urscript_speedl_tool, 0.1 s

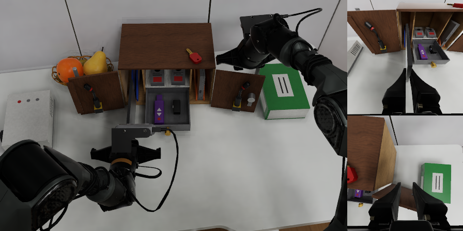R 182 710 647, -6 90 43, 99 1 13, 28. L -112 787 466, 0 50 87, 100 0 0, 7. Camera 869, 0 83 56, 100 0 0

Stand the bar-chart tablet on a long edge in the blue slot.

speedl(in_tool([-0.001, -0.005, 0.000, 0.00, 0.00, 0.00]), a=5) # right
rq_move(184) # right
speedl(in_tool([0.015, 0.001, 0.027, 0.00, 0.00, 0.00]), a=5) # left
rq_move(255) # left
